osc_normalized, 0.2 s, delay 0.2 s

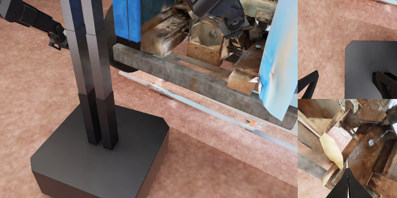R 267 -555 27, 54 -18 -83, 42 -80 44, 0. L 197 282 -178, 38 1 -92, 1 -100 0, 99. Base. Camera -837 -609 561, 71 29 -64, 37 -93 0

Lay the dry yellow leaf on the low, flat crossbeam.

[0.033, 0.127, 0.005, -0.014, -0.035, 0.237, 1.00, 0.000, 0.000, 0.000, 0.000, 0.000, 0.000, -0.98, 0.000, 0.000, 0.000]
